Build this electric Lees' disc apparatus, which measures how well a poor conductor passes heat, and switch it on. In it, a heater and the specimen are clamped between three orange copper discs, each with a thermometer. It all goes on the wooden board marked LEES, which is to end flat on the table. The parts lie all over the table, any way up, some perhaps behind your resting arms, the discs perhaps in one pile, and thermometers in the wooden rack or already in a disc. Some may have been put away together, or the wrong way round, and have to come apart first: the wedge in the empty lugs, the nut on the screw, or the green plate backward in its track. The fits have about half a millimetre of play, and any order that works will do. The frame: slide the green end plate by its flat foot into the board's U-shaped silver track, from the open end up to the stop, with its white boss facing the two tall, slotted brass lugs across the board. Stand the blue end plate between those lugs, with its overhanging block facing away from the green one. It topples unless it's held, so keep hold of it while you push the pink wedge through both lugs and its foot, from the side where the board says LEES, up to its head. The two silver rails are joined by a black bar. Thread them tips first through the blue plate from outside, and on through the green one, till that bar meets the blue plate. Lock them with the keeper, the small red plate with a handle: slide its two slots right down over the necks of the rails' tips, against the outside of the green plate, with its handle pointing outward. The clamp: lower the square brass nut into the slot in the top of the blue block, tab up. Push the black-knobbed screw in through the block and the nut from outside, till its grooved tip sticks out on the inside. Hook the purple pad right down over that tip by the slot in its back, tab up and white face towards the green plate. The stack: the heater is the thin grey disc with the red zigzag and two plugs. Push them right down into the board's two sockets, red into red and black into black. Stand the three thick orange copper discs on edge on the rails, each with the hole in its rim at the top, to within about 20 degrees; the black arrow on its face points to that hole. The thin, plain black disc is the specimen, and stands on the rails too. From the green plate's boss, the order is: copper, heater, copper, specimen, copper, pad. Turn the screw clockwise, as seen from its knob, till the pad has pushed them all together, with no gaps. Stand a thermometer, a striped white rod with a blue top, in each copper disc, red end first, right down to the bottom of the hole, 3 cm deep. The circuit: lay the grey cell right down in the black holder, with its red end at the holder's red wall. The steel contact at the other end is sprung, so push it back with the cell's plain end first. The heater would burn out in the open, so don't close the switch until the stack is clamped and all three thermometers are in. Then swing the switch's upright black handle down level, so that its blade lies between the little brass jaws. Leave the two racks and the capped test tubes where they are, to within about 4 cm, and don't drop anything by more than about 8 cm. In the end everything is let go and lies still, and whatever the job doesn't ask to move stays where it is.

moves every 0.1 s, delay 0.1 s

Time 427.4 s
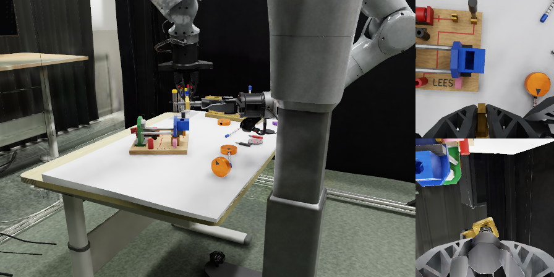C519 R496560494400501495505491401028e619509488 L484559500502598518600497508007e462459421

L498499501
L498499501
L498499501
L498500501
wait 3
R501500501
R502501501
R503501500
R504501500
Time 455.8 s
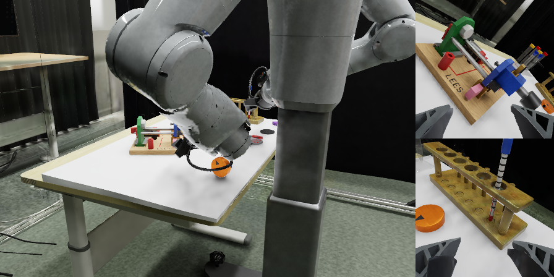C519 R550585563487557581598494519049e617512474 L482580482461529587564441549054e483515364

R556519485484520504500e499496466
R540512487488514503500e499496475
R524506491494508502500e499497485
R509502496498504501500e499499493
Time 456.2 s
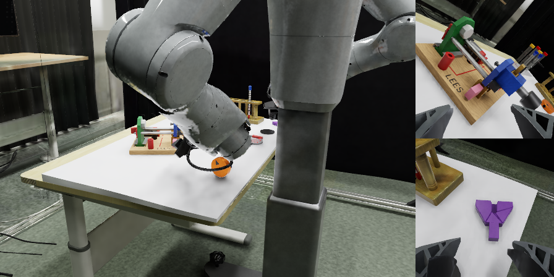C519 R567591558501570571600499499049e617511463 L482580482461529587564441549054e483515364

R502501499
hold
hold
hold
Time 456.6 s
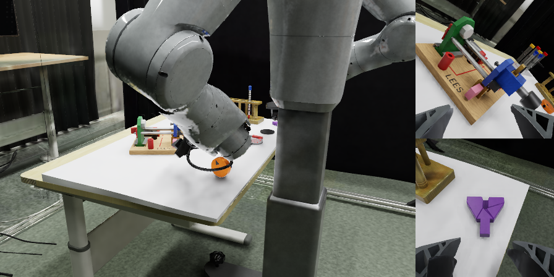C519 R568591558502571571600500498049e616511462 L482580482461529587564441549054e483515364

R499503504499500501479
R500507509498500501479
R501508511499500501487
R500509511
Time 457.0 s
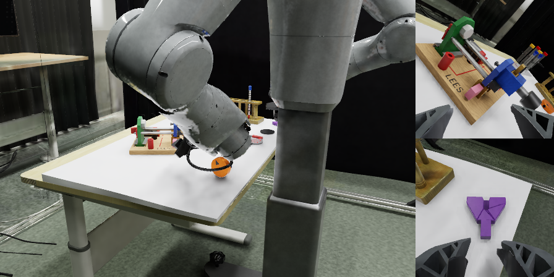C519 R568593560501572570600501498029e616512464 L482580482461529587564441549054e483515364

R500510511
R500509510
R500508508
R500507506
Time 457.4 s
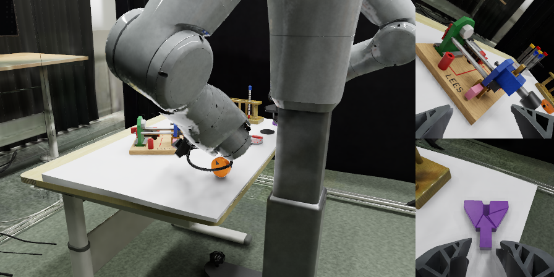C519 R568597564501572569600501498029e614513467 L482580482461529587564441549054e483515364

R500505505
R500504505
R500504504
R500502502
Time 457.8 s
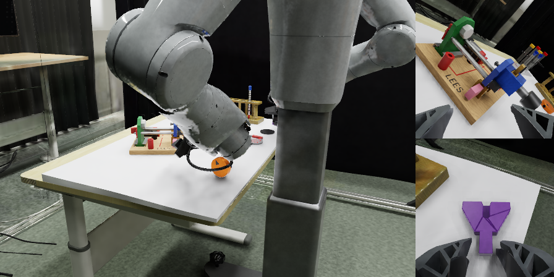C519 R568599565501572569600501498029e614514468 L482580482461529587564441549054e483515364

hold
R500500501500500500472
R500500501500500500472
R500500501500499500485
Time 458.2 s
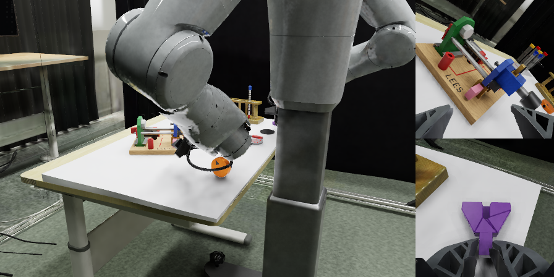C519 R568599566501572570600501498011e613515469 L482580482461529587564441549054e483515364

R500500500500499500490
R501501500500500500490
R501501500500500500490
R500496500
R500491500
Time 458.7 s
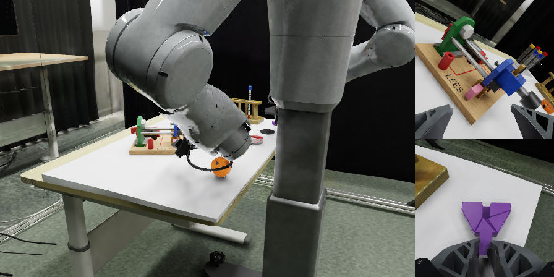C519 R568598566500572569600501498012e614514469 L482580482461529587564441549054e483515364

R500484500
R501480500
R501471500
R501465500
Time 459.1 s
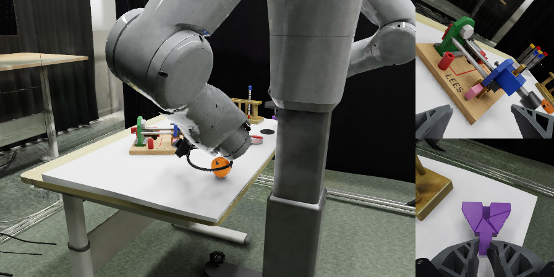C519 R568590566500572569600501498012e616512467 L482580482461529587564441549054e483515364

R501459501
R501456500
R501453501
R500453501
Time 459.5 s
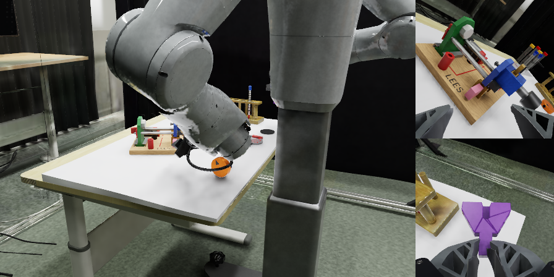C519 R568573566500572569600501498012e619509465 L482580482461529587564441549054e483515364

R500472501
R500490501
hold
hold
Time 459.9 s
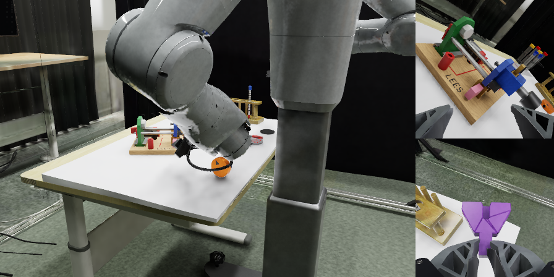C519 R568566566500572570600501498012e620507464 L482580482461529587564441549054e483515364

hold
R498501499499501502490e499501500
R489502498499503506490e496504500
R477503497499506513490e493508501
R464504495497508520490e489511501
R455504492495511524490e486515502
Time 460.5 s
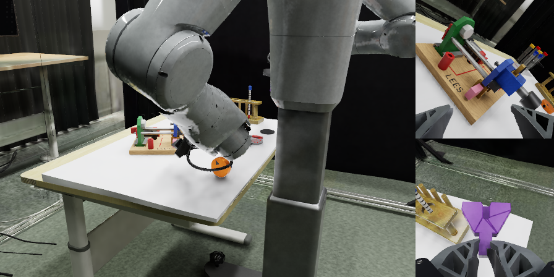C519 R560567565493573568598519490012e618510464 L482580482461529587564441549054e483515364

R448503490494514527490e482517503
R441503487491516531490e479519503
R436502484488518533490e476520503
R434499480484519533490e474520504
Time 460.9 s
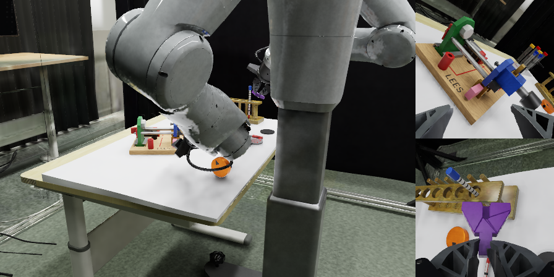C519 R537568560476575562576554464012e610516466 L482580482461529587564441549054e483515364

R430497475481519533490e472519505
R430494471478518531490e471518505
R429492464474516529490e469517505
R430488460472515527490e469516506
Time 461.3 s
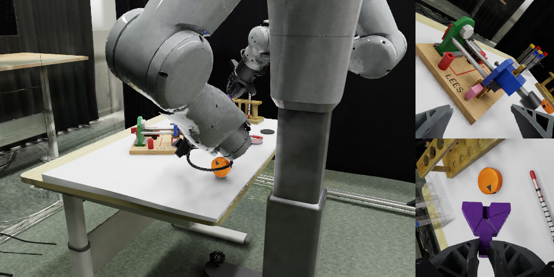C519 R510566547457578546534561428012e599523467 L482580482461529587564441549054e483515364

R432485456470513524490e469514506
R437481453470509521490e470512506
R442478453472506518490e472510505
R450477454474503514490e475508505
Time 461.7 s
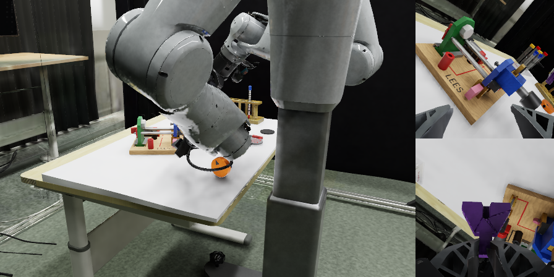C519 R485560528438576520505530405012e588528469 L482580482461529587564441549054e483515364

R458477457477501511490e478506505
R467478464481500508490e482504504
R477483472486500505490e486503503
R486489484492500503490e492502501
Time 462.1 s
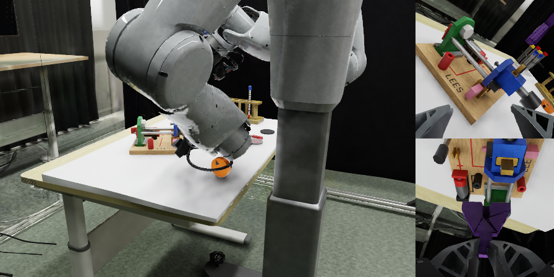C519 R471551513429571499502501400012e581530471 L482580482461529587564441549054e483515364

R494496494497499502490e497501500
R498499499
hold
hold
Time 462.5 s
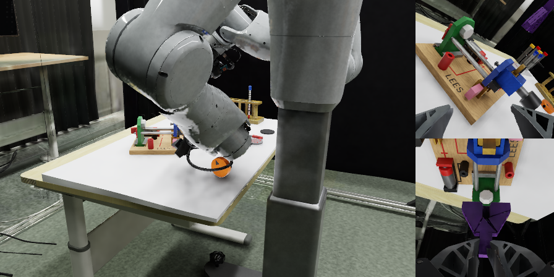C519 R470550512428569497503500400012e580530470 L482580482461529587564441549054e483515364

hold
R500514500e500500494
R499536500e500498485
R501544499e501498483
R503527498e501499490
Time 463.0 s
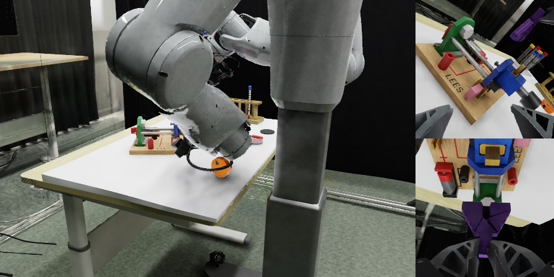C519 R470560512428569497503500400012e580530468 L482580482461529587564441549054e483515364

R502508499
hold
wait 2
R500502500
R500504500
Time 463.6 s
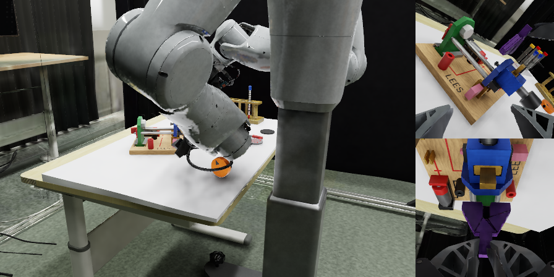C519 R470562511428569497503500400012e580530466 L482580482461529587564441549054e483515364

R500505500
R501505500
R500505500e496500492
R500505500e495499491
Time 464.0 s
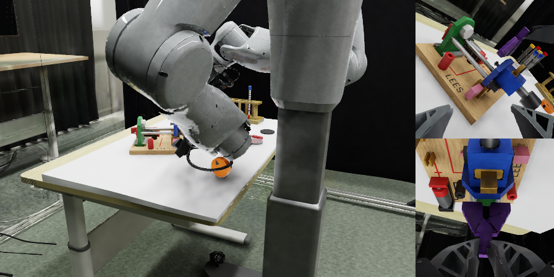C519 R470564511428570498503500400012e579530465 L482580482461529587564441549054e483515364

R500504499
R500504500
R500504500500501499490
R500505500
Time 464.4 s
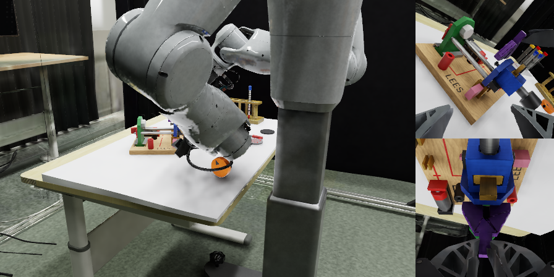C519 R470566512428570498503500400012e578530463 L482580482461529587564441549054e483515364

R500504499
R500504499
R500502499
hold
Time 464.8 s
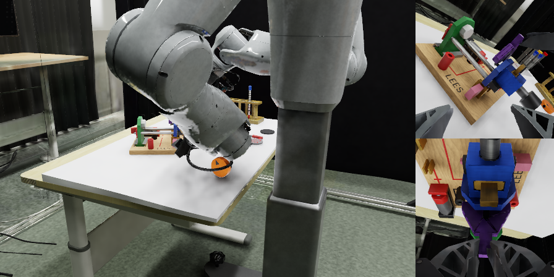C519 R470567512429570498502500400012e578530463 L482580482461529587564441549054e483515364

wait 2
R500502500
R500503500
R500504500
R500504500
R500504500
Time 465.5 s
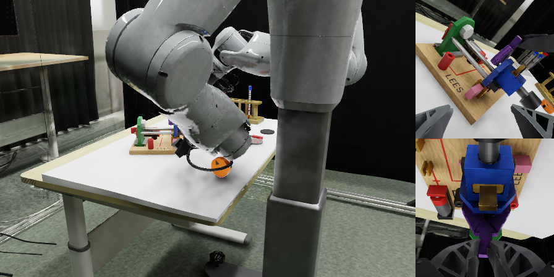C519 R470568511429570498502500400012e578530463 L482580482461529587564441549054e483515364

R501504500
R501505500
R501505500
R500504500
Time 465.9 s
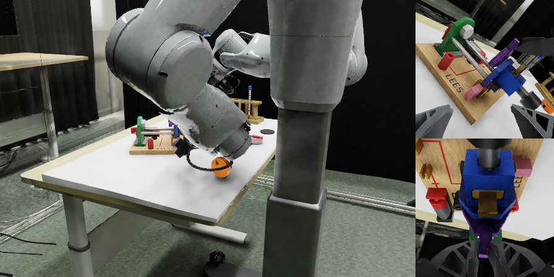C519 R470570511429570498502500400012e578529462 L482580482461529587564441549054e483515364

R500504500
R500504501
R500504501
R500504501
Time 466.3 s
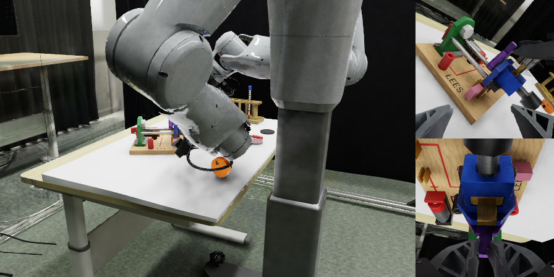C519 R470571511429570498502500400012e578529462 L482580482461529587564441549054e483515364

R499504500
R499504500
R499504500
R499503501
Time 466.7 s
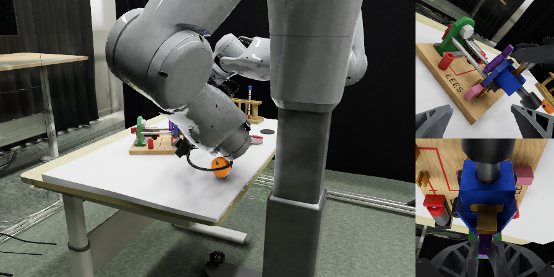C519 R470573511429570498502500400012e578529462 L482580482461529587564441549054e483515364

Re503500505
R499502501e503500505
R500504500
R501503500
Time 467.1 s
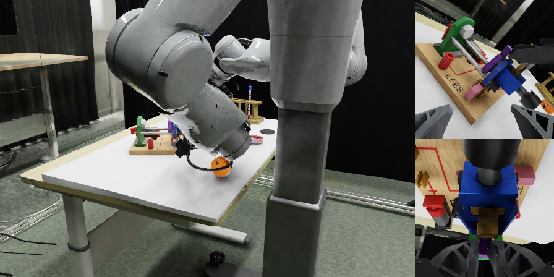C519 R470573511428570498502499400012e578530463 L482580482461529587564441549054e483515364

R501503500
R501503500
R501503500
R500500500
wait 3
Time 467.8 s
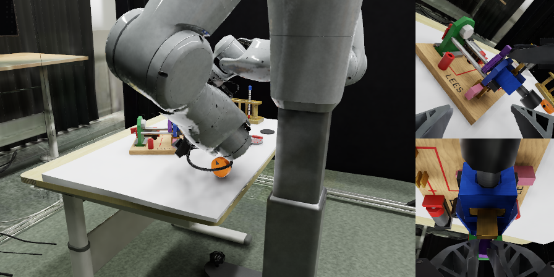C519 R470573511428570498502499400012e578530463 L482580482461529587564441549054e483515364

hold
R500500500500500500515
R500500500500500500515
R503498500500500500512
